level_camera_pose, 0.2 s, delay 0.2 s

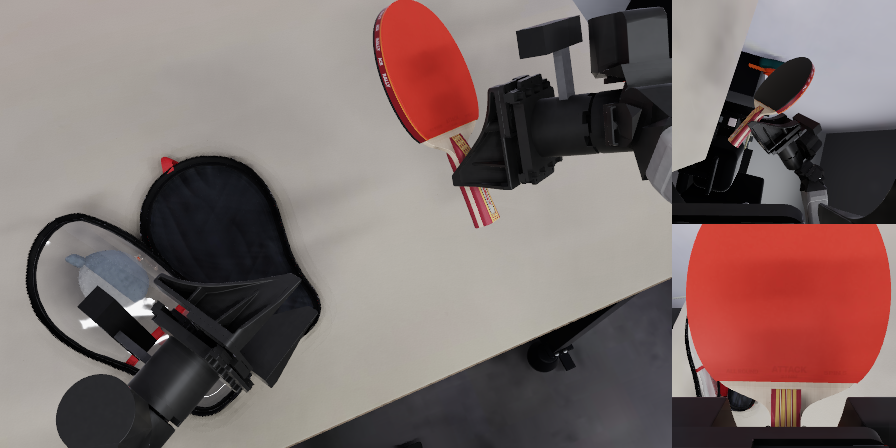R 142 677 340, -77 59 24, 61 55 58, 25. L -35 605 178, 61 2 79, -20 -96 18, 60. Camera 841, 0 92 39, 100 0 0
R536669335423559524561555558025 L491651294561502579480404518060

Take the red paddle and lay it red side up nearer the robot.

R555683340450585514541509591000
